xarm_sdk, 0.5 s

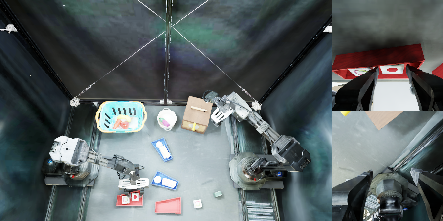R 208 -282 253, -2 -3 -100, 67 -75 1, 62. L -145 152 28, -45 -4 -89, 8 -100 0, 45. Camera -222 7 1252, 43 -1 -90, 1 -100 2
right.set_servo_cartesian([208.4, -281.9, 252.8, 179.7, 2.1, 41.7])
right.set_gripper_position(846)
left.set_servo_cartesian([-144.9, 151.9, 27.7, 179.8, 27.1, 4.6])
left.set_gripper_position(614)

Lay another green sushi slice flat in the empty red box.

right.set_servo_cartesian([148.4, -235.9, 215.3, 172.9, 4.8, 36.1])
right.set_gripper_position(849)
left.set_servo_cartesian([-130.2, 158.4, 91.9, 179.1, 25.9, 2.5])
left.set_gripper_position(600)
